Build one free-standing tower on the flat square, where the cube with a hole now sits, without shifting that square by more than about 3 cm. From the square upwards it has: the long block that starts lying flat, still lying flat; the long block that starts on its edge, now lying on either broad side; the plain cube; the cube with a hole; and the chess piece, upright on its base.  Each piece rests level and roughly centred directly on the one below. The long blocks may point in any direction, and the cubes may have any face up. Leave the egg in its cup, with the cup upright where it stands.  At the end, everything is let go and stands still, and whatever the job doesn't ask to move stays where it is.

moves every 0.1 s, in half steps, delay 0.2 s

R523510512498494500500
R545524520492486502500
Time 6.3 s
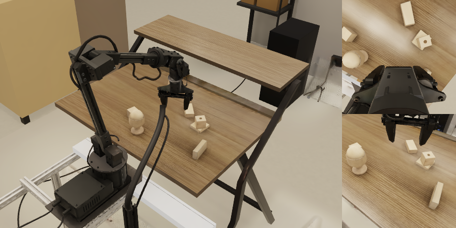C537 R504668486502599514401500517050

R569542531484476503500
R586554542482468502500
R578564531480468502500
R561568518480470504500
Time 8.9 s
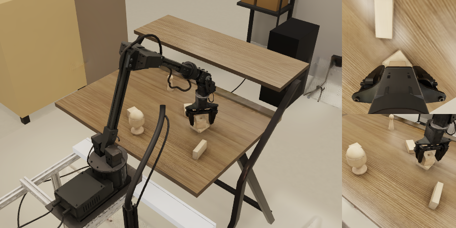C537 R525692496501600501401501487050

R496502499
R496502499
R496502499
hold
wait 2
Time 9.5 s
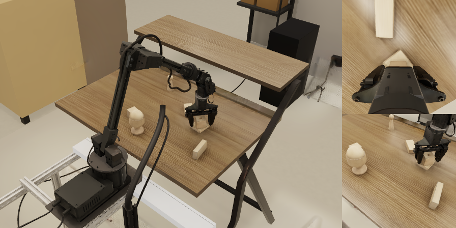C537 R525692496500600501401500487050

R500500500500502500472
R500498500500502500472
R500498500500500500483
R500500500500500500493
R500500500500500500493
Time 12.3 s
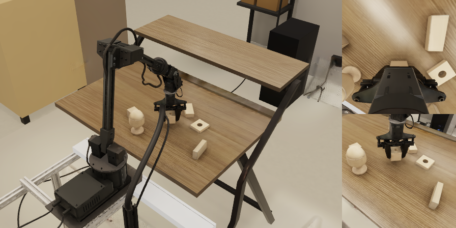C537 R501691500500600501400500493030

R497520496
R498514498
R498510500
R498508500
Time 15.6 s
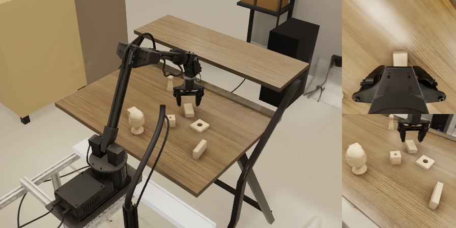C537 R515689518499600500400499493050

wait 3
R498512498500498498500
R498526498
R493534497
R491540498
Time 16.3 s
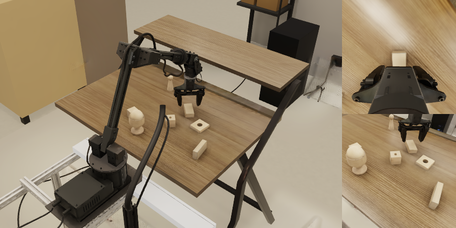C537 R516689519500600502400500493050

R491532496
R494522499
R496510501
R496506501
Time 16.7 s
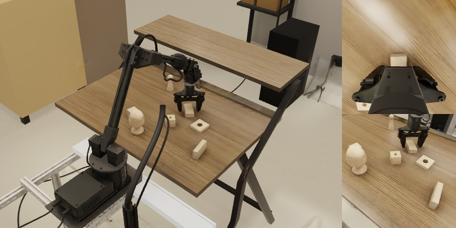C537 R516695518500600501400500493050

R498504500
hold
hold
R496504501
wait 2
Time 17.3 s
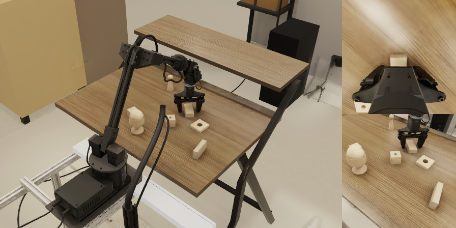C537 R516696518500600501400500493050

hold
hold
R500500500500500500471
R500500500500500500471
R500500500500500500482
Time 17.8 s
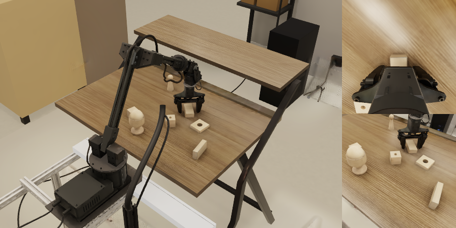C537 R516696518500600501400500493039

R500500498500500500493
R500500500500500500493
R500498500500500500493
R500476500
R500452500
R507440484502512498490
R514434469504524497490
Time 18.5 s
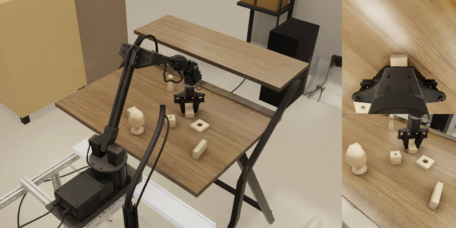C537 R515695517498600499400498493029

R529448439504560497490
R539468411502594498490
R540492413500602498490
R537504427502596498490
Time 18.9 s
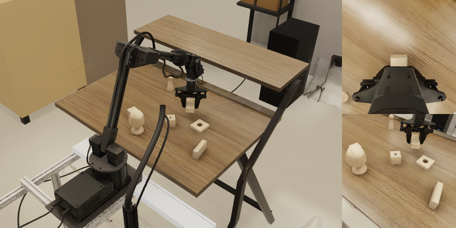C537 R518687508498600500405499530029

R524508458502560498490
R514510479502530498490
R507502495502512498490
R504500497
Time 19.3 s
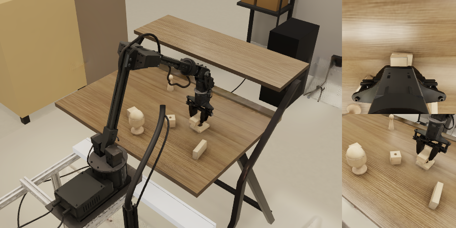C537 R523690498499600500428499569029

R502496500
R502494500
R502494500
R502494500
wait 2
R502508500
R500518500
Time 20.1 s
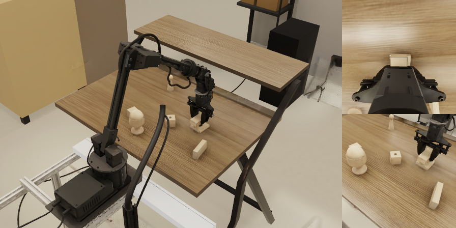C537 R523690498499600501429499570029

R500522500500502500490
R498522498
R498520498
R498518498
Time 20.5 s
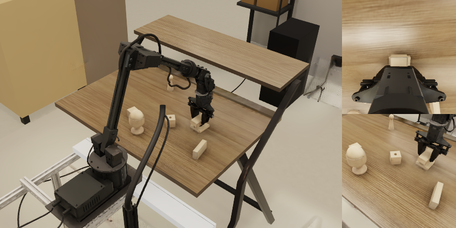C537 R524691498501600502430499571029

R500512500
R498508500
R498506500
R500504500
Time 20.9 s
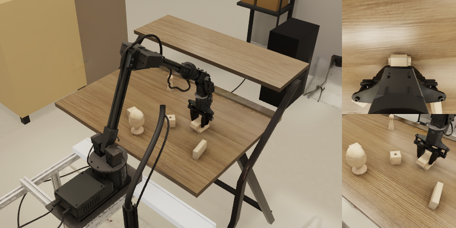C537 R524693498500600501430499571029

R500504500
R500504500
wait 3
R500502500502500500514
R498500500500500500511
R498500498500500500508
hold
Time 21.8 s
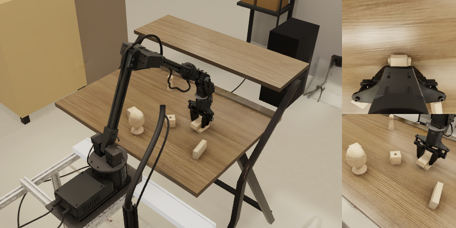C537 R524694498501600502430499571038

hold
hold
R502474502500500500511
R502450500500500500511
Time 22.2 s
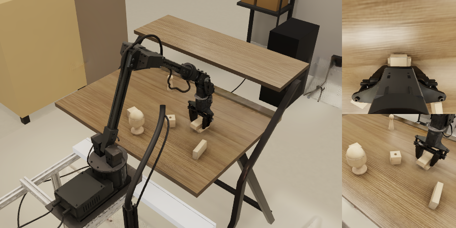C537 R524694498501600501430499571038

R502436491500498500507
R503426485503496495500
R502442447503488495500
R498462409502480498500
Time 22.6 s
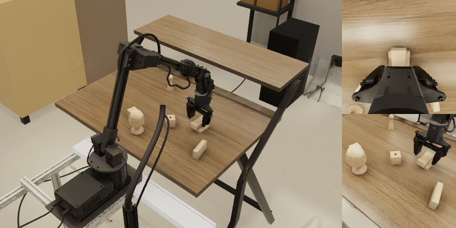C537 R522686496498600500430499572049

R498478386502480498488
R499488384502480498488
R500500406502482498493
R502510426502486498500
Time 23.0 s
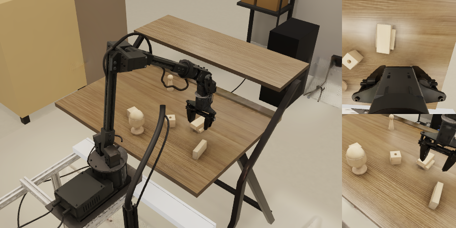C537 R522682477498600500419498558039

R502516457502492498500
R502516479502496498500
R501508496
R500502498
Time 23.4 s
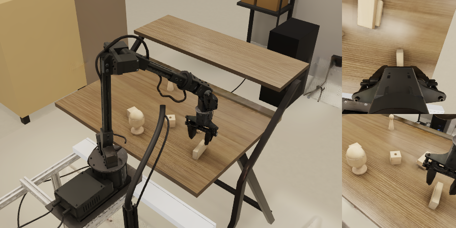C537 R522685467499600501415499553038

hold
hold
R500510502
R498522502
R496530503
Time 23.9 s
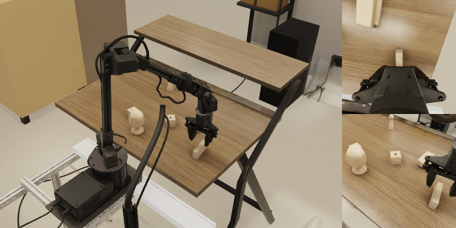C537 R522686467500600501415500552038

R495536505500498500500
R495530503
R496520503
R498510502
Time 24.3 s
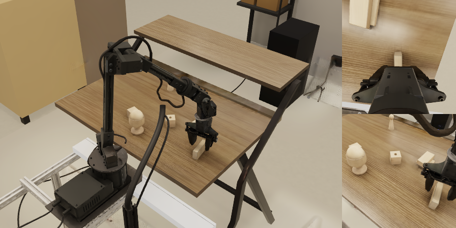C537 R522691467502600502415501553038

R498504502
hold
hold
hold
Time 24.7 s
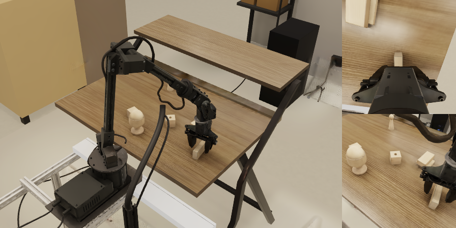C537 R522692467502600502415501553038

hold
R498502502500500500470
R498502500500500500470
R500500500500500500483
R500500500500500500495
R500500500500500500495
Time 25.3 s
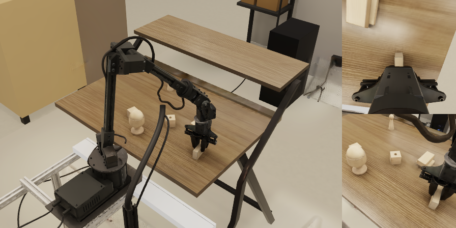C537 R522692467502600501415501552015

R500500500500500500495
R504492497504500509490
R509482494508500521490
R513482491525502546490
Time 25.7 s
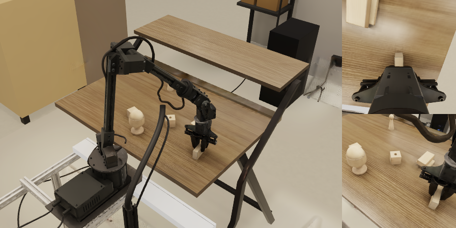C537 R522692467501600502414500551014

R522484486539504564490
R526498478540508569490
R524510479541508571490
R517516484531506553490
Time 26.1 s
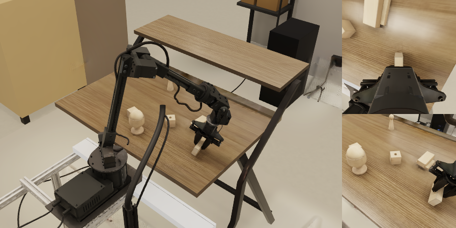C537 R523689467461589522422455544014

R512520487519504533490
R505508495509502515514
R504500499505502505513
R507490496502500498510
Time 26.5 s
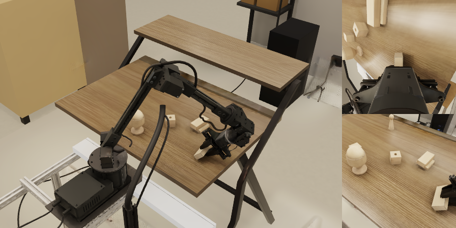C537 R525692465440572535439430538016

R511482494499500496500
R515478493487500478506
R516474491478500460506
R506472499465500436518
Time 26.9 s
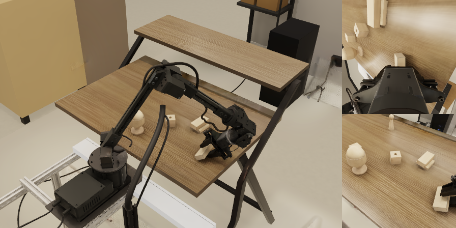C537 R526691465442574534437433538028

R491476508456500423515
R485478515462496432514
R485482517470494443507
R492490510481496465500
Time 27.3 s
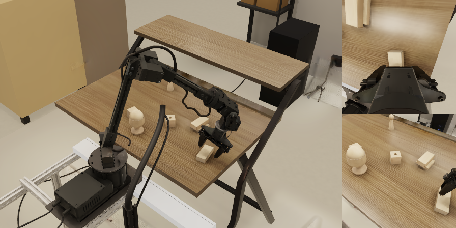C537 R527689464483598510417481553047

R494490509493494483500
R501490504498498492500
R500492500
R502492500
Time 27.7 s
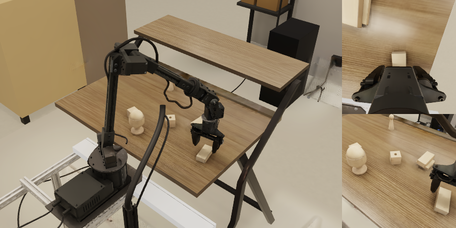C537 R526689465498600501414498552050

R502492500
R502492500
R502496498
hold
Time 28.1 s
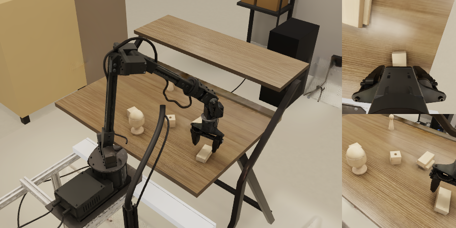C537 R526688465499600501415499552050

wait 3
R500514498500496500500
R499526496500490500500
R495538495498492502500
R495544495
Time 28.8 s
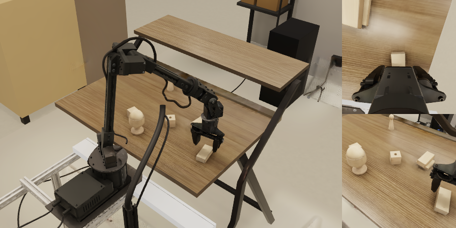C537 R526689465502600502414501551050

R493540495
R493528495
R497516496
R497512496
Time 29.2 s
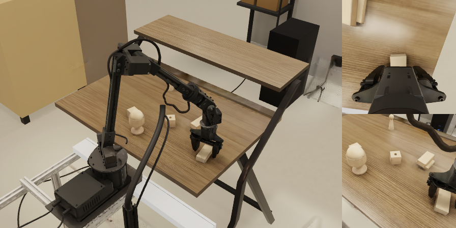C537 R526694465502600502414501550050

R498510498
R498508498
R498508498
R498508498
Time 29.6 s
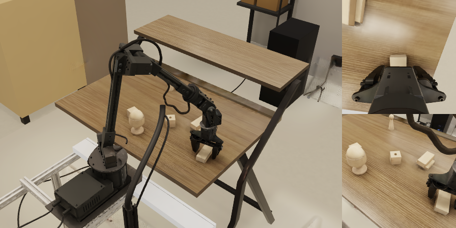C537 R526695465502600501414501550050

R500504498
hold
hold
hold
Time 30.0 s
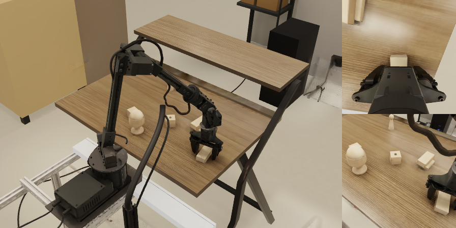C537 R526696465501600501413500549050

R498502500500500500471
R500500500500500500471
R500500500500500500482
R500500500500500500493
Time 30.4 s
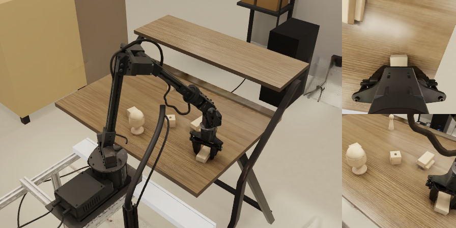C537 R526696465501600501413500549028

R500500500500500500493
R500500500500500500493
R500474500
R502448500
R502434512500502500490
R503426524501504496490
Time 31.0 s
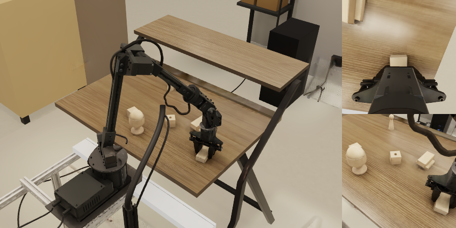C537 R524694464497600500413497549028

R503442567503512493490
R497458607503520495490
R493474628502520498490
R489486631500520500490
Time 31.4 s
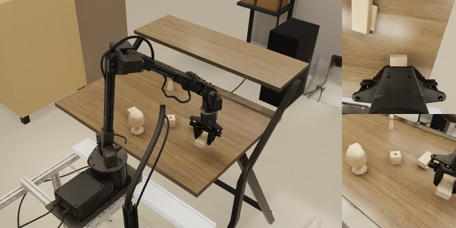C537 R525683474500600501418500558028

R489506608498518502490
R493516587500516502490
R496524550498510502490
R495524525
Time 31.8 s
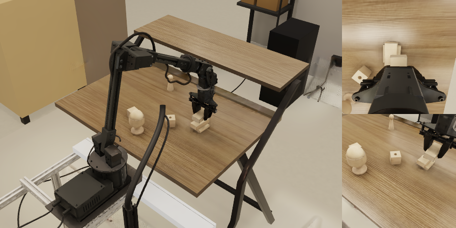C537 R524682495501600502427499569028

R498514511
R501502506
R501496504
R501496504
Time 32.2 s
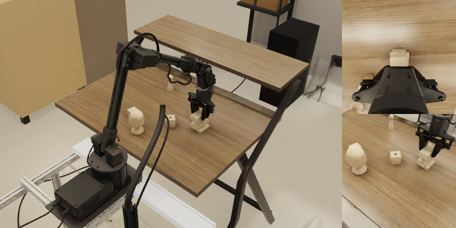C537 R524686498499600500428499569028

R501496504
R501496504
R498498502
hold
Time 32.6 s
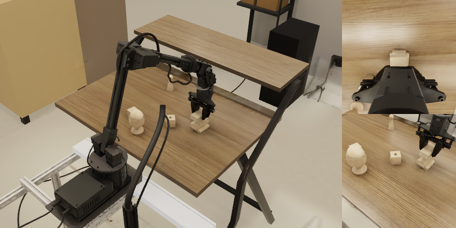C537 R524686498499600500428499570028

hold
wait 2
R500510500502504500490
R497520496
R495526497
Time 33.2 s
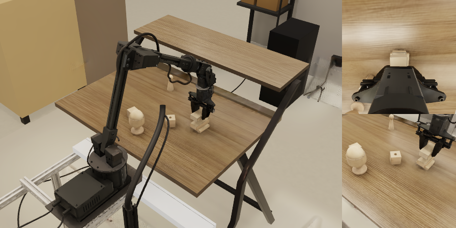C537 R524685498499600501429499570028

R495526495
R493524495
R495518497
R498510498
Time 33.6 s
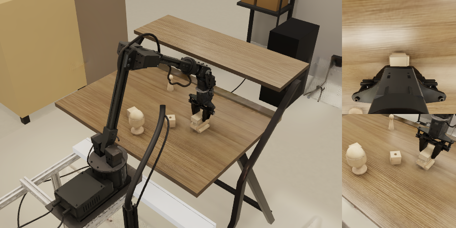C537 R524689498501600502429499571028

R498506498
R498506498
R498506498
R498506498
hold
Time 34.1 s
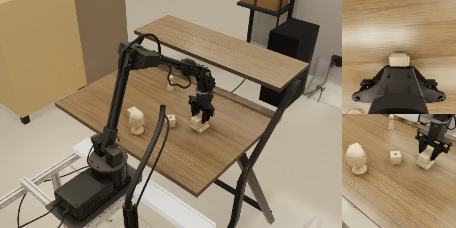C537 R524689498501600502429499571028

hold
hold
R498502498500502500514
R500500498500500500511
R500500500500500500507
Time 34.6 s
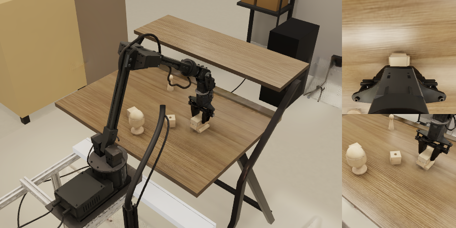C537 R524690498501600502430500571031

hold
hold
hold
R500474500500500500513
R500448502500500500513
